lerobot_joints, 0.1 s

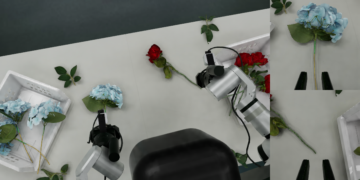R joints -29 -48 18 -93 -31 69 -58, 413 -342 128, 38 -10 -92, -9 -99 7, 21. L joints -14 27 -39 -114 -11 66 42, 307 126 103, 58 -5 -81, -10 -100 -1, 24. Camera 138 42 1158, 28 -7 -96, -24 -97 0
{"right_j1.pos": -29.2, "right_j2.pos": -47.7, "right_j3.pos": 17.5, "right_j4.pos": -92.8, "right_j5.pos": -30.8, "right_j6.pos": 68.7, "right_j7.pos": -58.3, "right_grip.pos": 25, "left_j1.pos": -13.6, "left_j2.pos": 27.4, "left_j3.pos": -38.8, "left_j4.pos": -114.5, "left_j5.pos": -11.4, "left_j6.pos": 65.6, "left_j7.pos": 41.6, "left_grip.pos": 28}

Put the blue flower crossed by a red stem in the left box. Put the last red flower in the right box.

{"right_j1.pos": -33.5, "right_j2.pos": -48.6, "right_j3.pos": 23.7, "right_j4.pos": -88.4, "right_j5.pos": -34.3, "right_j6.pos": 60.8, "right_j7.pos": -74.9, "right_grip.pos": 20, "left_j1.pos": -13.6, "left_j2.pos": 27.4, "left_j3.pos": -38.8, "left_j4.pos": -114.5, "left_j5.pos": -11.4, "left_j6.pos": 65.6, "left_j7.pos": 41.6, "left_grip.pos": 28}
